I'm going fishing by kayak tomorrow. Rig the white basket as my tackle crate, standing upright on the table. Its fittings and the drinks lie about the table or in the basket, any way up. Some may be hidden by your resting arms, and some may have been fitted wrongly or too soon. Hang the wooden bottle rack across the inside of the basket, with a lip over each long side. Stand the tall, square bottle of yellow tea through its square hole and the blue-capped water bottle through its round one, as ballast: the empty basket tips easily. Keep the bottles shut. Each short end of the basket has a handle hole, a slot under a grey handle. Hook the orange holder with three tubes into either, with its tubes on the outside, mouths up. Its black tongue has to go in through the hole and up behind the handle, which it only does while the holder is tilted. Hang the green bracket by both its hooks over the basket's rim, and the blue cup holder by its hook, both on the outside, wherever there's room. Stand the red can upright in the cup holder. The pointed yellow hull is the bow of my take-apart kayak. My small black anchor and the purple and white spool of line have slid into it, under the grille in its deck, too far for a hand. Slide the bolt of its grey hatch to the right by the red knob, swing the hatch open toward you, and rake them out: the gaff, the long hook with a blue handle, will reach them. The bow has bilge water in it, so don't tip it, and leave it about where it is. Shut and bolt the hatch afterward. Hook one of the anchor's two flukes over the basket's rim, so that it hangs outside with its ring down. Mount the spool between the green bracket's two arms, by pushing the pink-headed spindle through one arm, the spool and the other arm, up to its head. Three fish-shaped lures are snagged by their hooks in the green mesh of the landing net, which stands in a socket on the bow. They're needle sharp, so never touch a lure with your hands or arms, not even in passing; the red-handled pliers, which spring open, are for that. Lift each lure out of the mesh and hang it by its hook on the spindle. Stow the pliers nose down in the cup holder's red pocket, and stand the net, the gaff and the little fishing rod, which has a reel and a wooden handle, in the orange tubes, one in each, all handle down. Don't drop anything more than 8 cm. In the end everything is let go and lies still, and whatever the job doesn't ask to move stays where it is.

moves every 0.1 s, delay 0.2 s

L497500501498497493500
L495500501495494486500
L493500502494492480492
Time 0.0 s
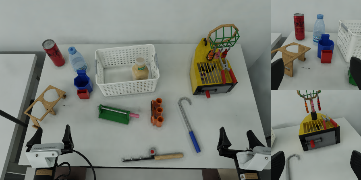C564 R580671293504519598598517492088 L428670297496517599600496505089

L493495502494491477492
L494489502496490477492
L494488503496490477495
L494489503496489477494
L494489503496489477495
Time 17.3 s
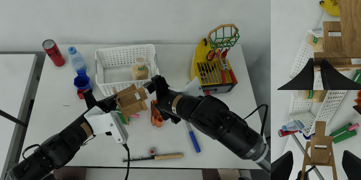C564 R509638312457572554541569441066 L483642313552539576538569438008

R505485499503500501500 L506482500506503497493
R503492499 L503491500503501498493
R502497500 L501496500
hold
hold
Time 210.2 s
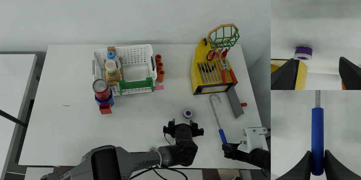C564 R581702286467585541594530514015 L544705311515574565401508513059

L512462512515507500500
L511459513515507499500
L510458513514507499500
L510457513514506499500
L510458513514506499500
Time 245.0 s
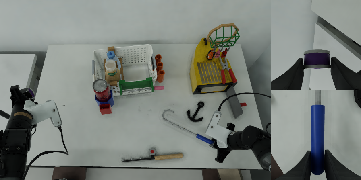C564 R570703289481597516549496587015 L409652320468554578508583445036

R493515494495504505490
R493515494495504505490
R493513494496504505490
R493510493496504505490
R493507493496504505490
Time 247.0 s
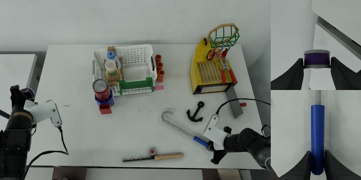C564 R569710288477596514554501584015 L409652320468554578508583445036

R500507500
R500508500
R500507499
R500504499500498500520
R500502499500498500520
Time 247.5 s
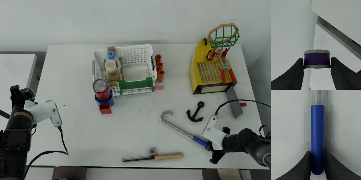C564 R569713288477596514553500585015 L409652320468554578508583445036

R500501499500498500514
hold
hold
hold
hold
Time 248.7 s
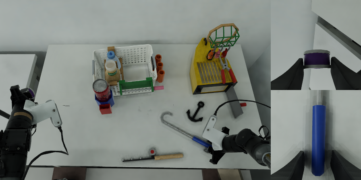C564 R569713288477596514552500586034 L409652320468554578508583445036

R505461503501493496500
R502466509502488492510
R498472512503484489510
R495481513503482487510
R494486513503482487506
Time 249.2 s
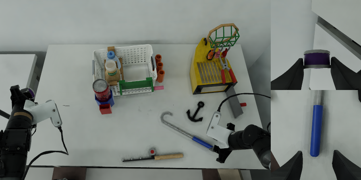C564 R571702289481597513544497590041 L409652320468554578508583445036

R494490512503482487508
R494492510503482486506
R495494510503482485508
R496495511503483484506
R497496512504483484508
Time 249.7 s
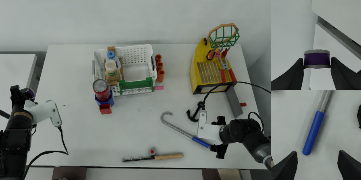C564 R567699292497599511514490598056 L409652320468554578508583445036

R497496512504483484506
R497495513505482484507
R497495515506482483505
R497495516507482483507
R496495518508482483506
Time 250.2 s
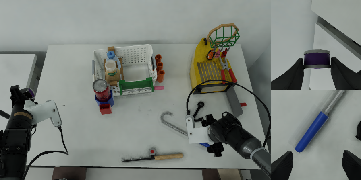C564 R566700294513598513490488599067 L409652320468554578508583445036

R496494519508482484508
R495494520509482484505
R494493521509481484507
R493493522510481483505
R491492523511481484507
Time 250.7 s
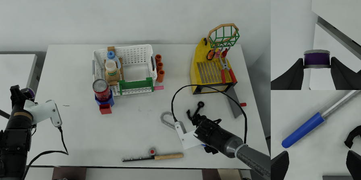C564 R563701298530592524461488591079 L409652320468554578508583445036

R490492524511480484505
R489492524511480484500
R487492525511479484500
R487492524511481486500
R488491523510483488500
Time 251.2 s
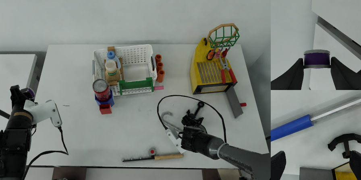C564 R560703304538584538440491579086 L409652320468554578508583445036

R489490520509485490500
R491489517508489493500
R491489515508490494500
R491490515507490494500
R491491515507490494500
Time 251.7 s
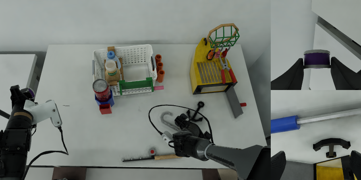C564 R556705308541577549426496567086 L409652320468554578508583445036

R491491515507490493500
R491490515507490494500
R493488513507492496500
R494486512507494497500
R496486510507496498500
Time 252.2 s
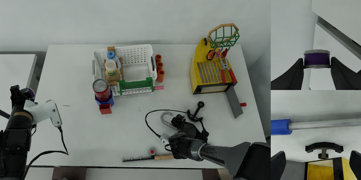C564 R554707310540574554419500559086 L409652320468554578508583445036

R497486509506497498500
R497486509506497498500
R498486509506497498500
R499487508505498498500
R500489506504499499500
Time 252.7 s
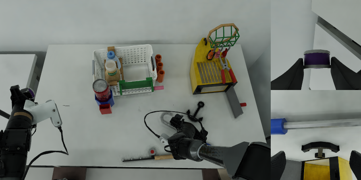C564 R553706311539573557418500557086 L409652320468554578508583445036

R500492504
R500495502
R500498501
hold
hold
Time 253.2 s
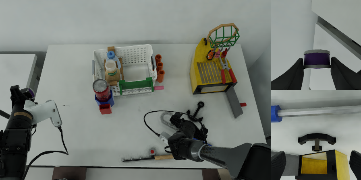C564 R553703313539570559417499556086 L409652320468554578508583445036

hold
R503504505
R507508510
R509511514
R510515515
R507513509
R507513507499500500500
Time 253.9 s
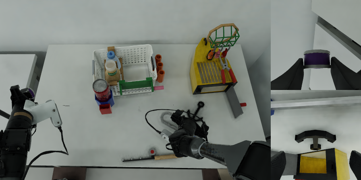C564 R555704316539569561417498556086 L409652320468554578508583445036

R507513507
R508512506
R507512504
R506512501
R505513500
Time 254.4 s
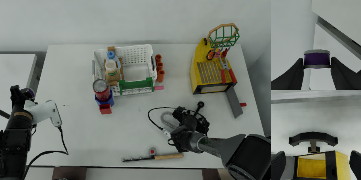C564 R557707321539568562417498555086 L409652320468554578508583445036

R504514498
R504514498
R505514497
R505511497
R505508496
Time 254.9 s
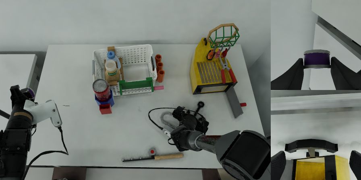C564 R557710322539569562416498555086 L409652320468554578508583445036

R505507496
R505507495498502500500
R505507495498502500500
R505507495498502500500
R505507495
R505506496
R504506496
R504506496
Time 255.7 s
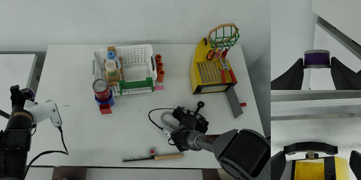C564 R557711322538568562416498554086 L409652320468554578508583445036

R504506496
R504506496
R504506496
R504506496498502501500
R503506496498502501500
R504506496498502501500
R503506496498502501500
R503506495498502501500
R503503495
R503501496
R503499496
R503497496
R501494497
R497488501
R496487503
R496488504
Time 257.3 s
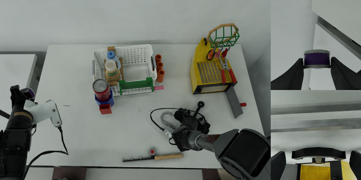C564 R559712320540570559418499557086 L409652320468554578508583445036

R496490504
R496490505
R496490505
R496490505
R497491504
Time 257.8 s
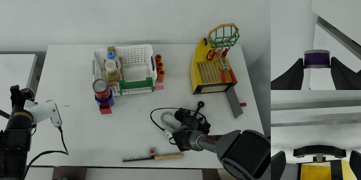C564 R559711320540571558418500557086 L409652320468554578508583445036

R497493504
R498496503
R499498501
R499499500
hold
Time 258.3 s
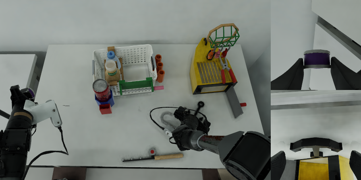C564 R558709321540570560417499556086 L409652320468554578508583445036

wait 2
R500501500
R500503500
R500504500
R501505500500499500500
R501507500
R501508500
R501510498
R502510497
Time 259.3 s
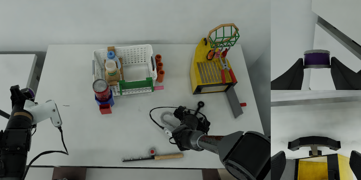C564 R558709322539569561417497556086 L409652320468554578508583445036

R502510497
R501511496
R501510496
R501508496
R501507497
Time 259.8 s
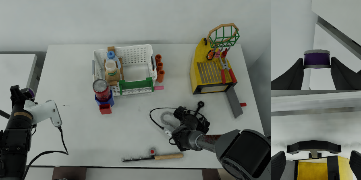C564 R558710322539568561417498556086 L409652320468554578508583445036

R501507497
R501507496
R501507496
R501505497
R501503498
hold
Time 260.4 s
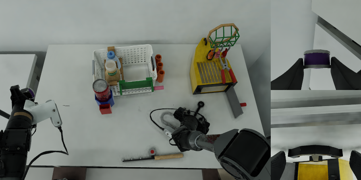C564 R558712321539569561417498555086 L409652320468554578508583445036

hold
hold
hold
R500500500500499500473
R500500500500499500473
R500500500500500500486
